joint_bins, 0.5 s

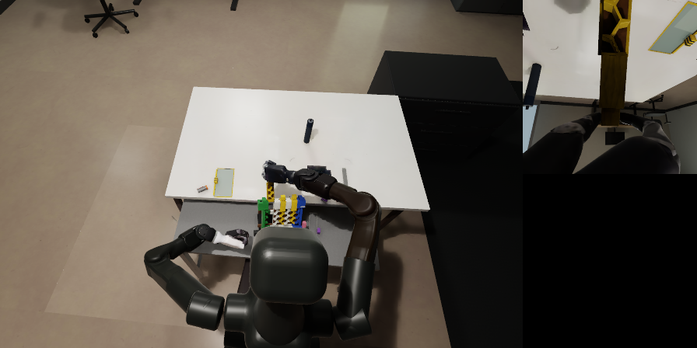R joints -103 -30 107 17 -51 -1 -18, 568 45 262, 72 22 -65, -29 96 1, 19, tips -10 89 172, -11 129 185, -17 88 124, -37 96 123, -56 103 119. L joints -38 50 -67 8 147 22 53, 370 131 11, 70 -69 -19, -69 -58 -42, 0, tips -10 106 162, -12 138 166, 6 108 114, 22 106 114, 43 109 112. Camera -90 49 1281, 53 3 -85, 6 -100 1

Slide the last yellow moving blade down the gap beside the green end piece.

134 122 126 118 129 140 133 0 128 128 128 128 128 128 128 128 128 128 128 128 128 128 128 128 128 128 128 128 128 128 0 128 128 128 128 128 128 128 128 128 128 128 128 128 128 128
